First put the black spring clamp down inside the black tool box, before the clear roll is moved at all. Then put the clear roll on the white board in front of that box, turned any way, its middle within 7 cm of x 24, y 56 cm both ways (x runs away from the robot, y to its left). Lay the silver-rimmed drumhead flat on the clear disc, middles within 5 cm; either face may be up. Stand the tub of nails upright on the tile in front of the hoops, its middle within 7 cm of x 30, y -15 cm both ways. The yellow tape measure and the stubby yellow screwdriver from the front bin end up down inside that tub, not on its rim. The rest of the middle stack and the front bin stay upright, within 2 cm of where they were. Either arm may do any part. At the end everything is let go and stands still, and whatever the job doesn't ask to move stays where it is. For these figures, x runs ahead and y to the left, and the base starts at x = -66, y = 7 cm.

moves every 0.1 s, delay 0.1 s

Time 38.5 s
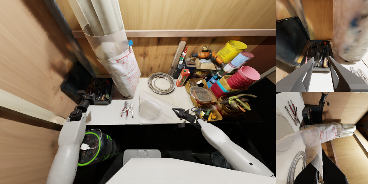C556 R566661321413489549509401495005e641623199 L403652350497531595600500504044e422642190 E500556

R469501500500494500496
R466499503501494500496
R476495505502497501496
R472496503501496501496e495504516
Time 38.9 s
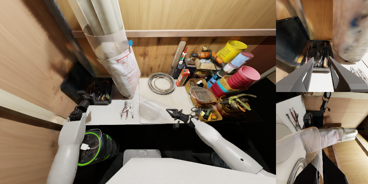C556 R555663320410490542509401496005e638625204 L403652350497531595600500504044e422642190 E500556

R467501500500494500496e496503519
R463502501500493500496
R479495507502497500496
R476494507502497501496
